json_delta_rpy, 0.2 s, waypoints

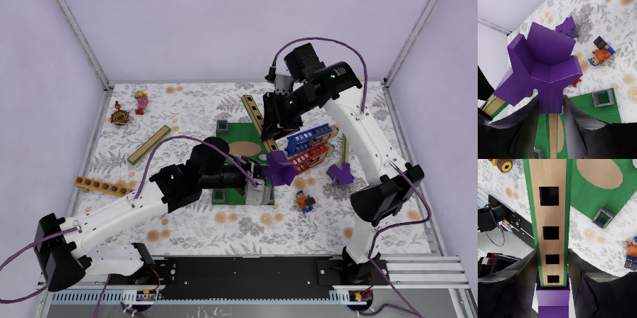R 287 -54 290, 13 59 -80, 37 -78 -51, 31. L 199 -46 256, 19 -92 -35, -72 11 -68, 25. Camera -169 11 944, 51 1 -86, 1 -100 -1

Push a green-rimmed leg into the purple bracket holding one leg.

{"right": {"position": {"x": -3.7, "y": -2.9, "z": -0.1}, "rotation": {"roll": 0.1, "pitch": -0.2, "yaw": 0.1}, "grip": 0.00}, "left": {"position": {"x": 0.0, "y": 0.0, "z": -0.1}, "rotation": {"roll": 0.1, "pitch": -0.1, "yaw": -0.4}, "grip": 0.00}}
